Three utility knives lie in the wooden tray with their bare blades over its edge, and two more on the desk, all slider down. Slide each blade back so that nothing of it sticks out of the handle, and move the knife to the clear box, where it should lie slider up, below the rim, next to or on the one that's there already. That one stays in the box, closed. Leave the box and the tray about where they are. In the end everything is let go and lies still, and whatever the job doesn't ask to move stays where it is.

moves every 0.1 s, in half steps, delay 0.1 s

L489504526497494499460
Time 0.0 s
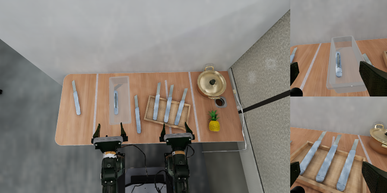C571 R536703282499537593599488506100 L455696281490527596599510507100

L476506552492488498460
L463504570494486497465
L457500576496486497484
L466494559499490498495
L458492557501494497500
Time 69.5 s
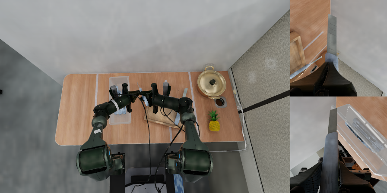C571 R492687316414536537508580440024 L491694322572537559490421561000

L528456444
L531452440503508501500
L533450439502508499500
L533452439502508499500
L533452439502508499500
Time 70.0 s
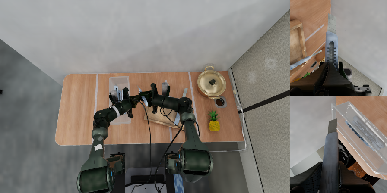C571 R491687315414536536508580440024 L493687313571537560490421561000

L530452438503508501500
L530450438503506501500
L529450441503506501500
L526456452502506499500
L523464463502506499500
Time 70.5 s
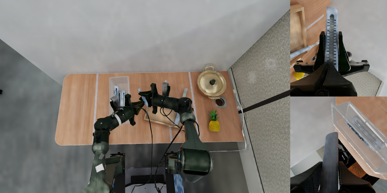C571 R491687315414536536508580440024 L496679303571537560491421561000

L517472473504506498500
L514478479504508500500
L498490496504506500540
L489498506504506500540
L485502510504506500528
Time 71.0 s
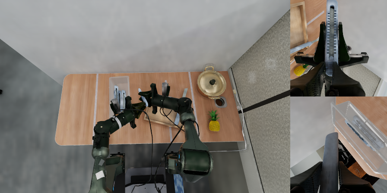C571 R491687315414536536508580440024 L497676300572537558491421561021

L491504516503502501509
L499504519
L507502517
L511498517
L513496516
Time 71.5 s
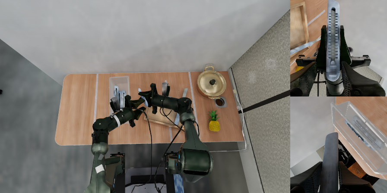C571 R491687315414536536508580440024 L497678302575536556492421561040

L513496516504496503500
L510496515504496503500
L507496512504496503500
L504494511
L500494509504496503461
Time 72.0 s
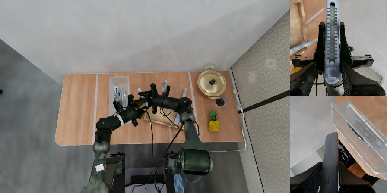C571 R491687315414536536508580440024 L500678303575536556492421561040

L499496510504496503461
L498498508502498504476
L497498506502498504477
L497498506502498504477
L497498506502498504477
L497498506
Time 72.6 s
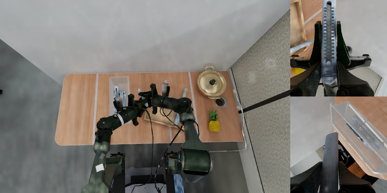C571 R491688315414536535509579440024 L500678303574535557491421561024

L497498504
hold
hold
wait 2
R500500500500498500523
R500500500500498500523
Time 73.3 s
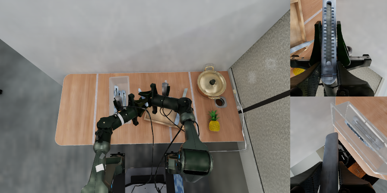C571 R491687315414536536508580440026 L500678303574536557491421560024

R500500500500498500518
hold
R498504496 L504498498
R499504498 L504498498
R499504498 L504498498
R513506502506500485500 L490498494501508511490
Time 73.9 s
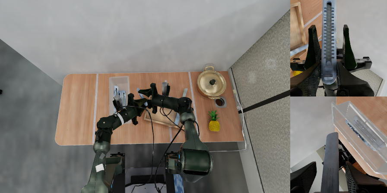C571 R491687315414536536508580440045 L500678304572536559492420560024

R526508506512502471500 L476498490503514523490
R545512507516504462500 L466508489503518535490
R559514504519506455500 L462522489501520540490
R569520501521506455500 L459534491501520543490
R574524498521506455500 L456542494501520543490
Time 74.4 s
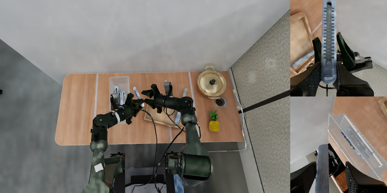C571 R497689315422549538524581446045 L495679303570548552514419556024

R577528495523506454500 L455548497501520543490
R579530491522506452500 L453550498501520543490
R582532487522506452500 L453550501503520544490
R582532487522506452500 L453550501503520544490
R583532489522506452500 L453550501503520544490
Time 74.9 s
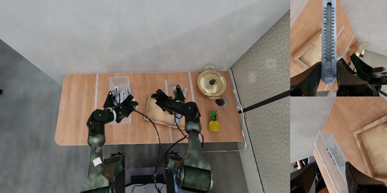C571 R512695313440565547548576456045 L486687302560567543546427550024

R583530489522506452500 L450550504503520544490
R581528490522504452500 L451548506503520544490
R579526491522504452500 L450546509506518545490
R578524489522504452500 L453544510507518546490
R577522490521504450500 L453542510507518546490
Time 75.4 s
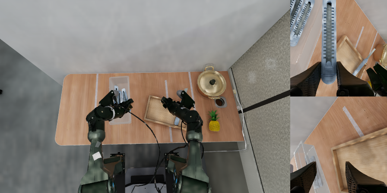C571 R526701310462573556569563464045 L477697301544582536572444540024

R575520491522504449500 L456540510507520546490
R573518492522506449500 L457538510506520545490
R569516492523506451500 L460536510508520544490
R567514493523506451500 L464534508508520544490
R561512494522504449500 L467536506506518545490
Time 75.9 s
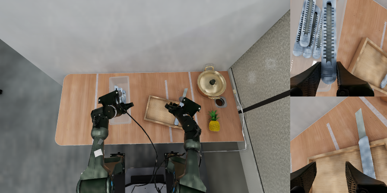C571 R539707307486574566585543470045 L469704303523591534591468524024

R553508496522506452500 L471536505505518543490
R536502499516506466500 L480526504505510529490
R529500498514506472500 L484526504504508525490
R522502499512506473500 L489526504504508520490
R521502497512504473500 L490528503504508520490
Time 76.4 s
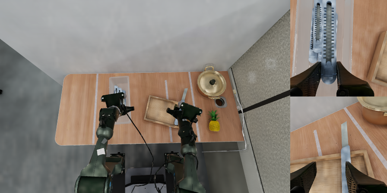C571 R546710306504569572593525472045 L465708303506594535598489513024

R520502498512504475500 L493526504505508518490
R517500498508504482500 L495520503505506513490
R515502499508506477500 L497512504504502507490
R514508497507506471500 L497508504
R517512493507508467500 L499506503
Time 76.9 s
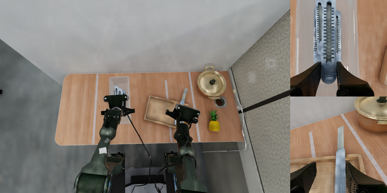C571 R547711306514563576595512472045 L464712303498593536600500507024

R519508494505510475500 L499506503
R516502496503508485500 L500506504
R514498497502506492500 L501506502
R511500496502504495500 L501504502
R510500497
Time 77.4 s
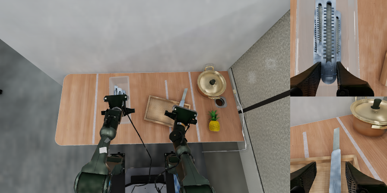C571 R549713305523560577595502470045 L464713303497593537600500508024

R510500497
R508500498
R504500498
hold
hold
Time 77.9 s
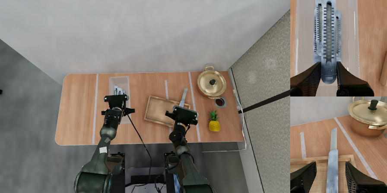C571 R550713305525559577595500469045 L464713303497593537600500508024

hold
R504524511501500502491 L500524500
R507548521501500502491 L500548500
R505562527 L500564500
R503566526504498500500 L500566500
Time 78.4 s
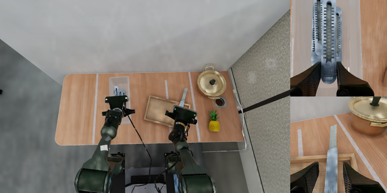C571 R551718306526560576595499469037 L464718303497593536600500508024

R502546520507498501500 L501550502
R501528511507500501500 L500534504
R503514505 L500518504
R504508503 L500510504
R503504501502500499463 L501506502500500500514
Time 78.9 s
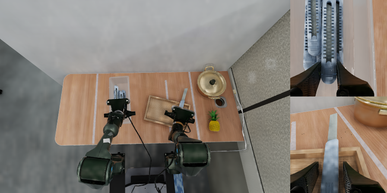C571 R551727309525559577595500469037 L463727303497593536600500508024

R503500501500500500463
R502500499500500500477
R502500499500502500477 L499500498500500500490
R502500499500502500477 L499500498500500500489
L499500498500500500494
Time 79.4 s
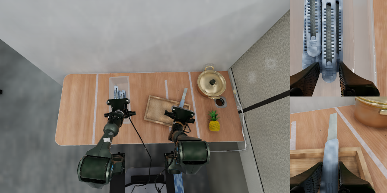C571 R551728309525558577595499470023 L464727303497593537600500508029

hold
hold
hold
R503492501 L498486501
R502486504 L498474501
R501470506 L498448501
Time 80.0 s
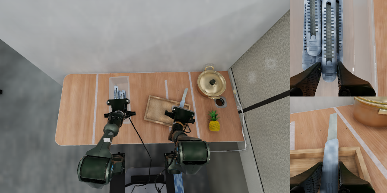C571 R551728309526559577595499469023 L464727303497593536600500507026

R501454511 L496426502
R500438512498496513490 L498414501500490487511
R499432507494496526490 L500414500497484474511
R482424505488494536490 L509424500496480463505
R465420503485490540490 L518432504495480457500
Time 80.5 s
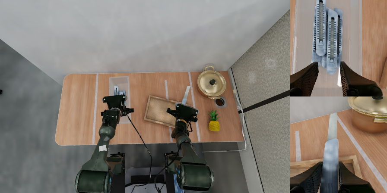C571 R552718310520562575594508468023 L463714304502593536599493513036

R447426504484492543490 L526444506496480455500
R439436501484492543490 L530448509496482455500
R434448500483496544490 L534454511496482455500
R428454501484494543490 L534456513496482455500
R422458504485496544490 L535462515496480455500
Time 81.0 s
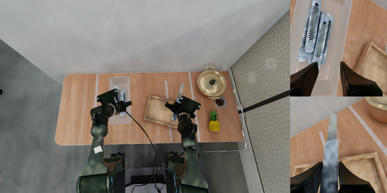C571 R541706311497573568589533469023 L467704305524590536590465528036

R418458504485496544490 L538466516496480455500
R416462505484496545490 L536466517495482453500
R414466506484496545490 L536466517495482453500
R413470504482496546490 L535466518495482453500
R413470504482496546490 L535466518498482454500
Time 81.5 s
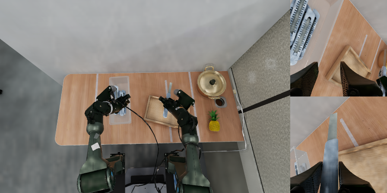C571 R525699312472575560575556464023 L473699309544581539570442542036

R416470505482496546490 L533464519497482452500
R418470504484494545490 L532466517497482452500
R421470505484494545490 L532472512495482453500
R422470504484494545490 L530474509495482453500
R427470503484496545490 L527476508494482451500
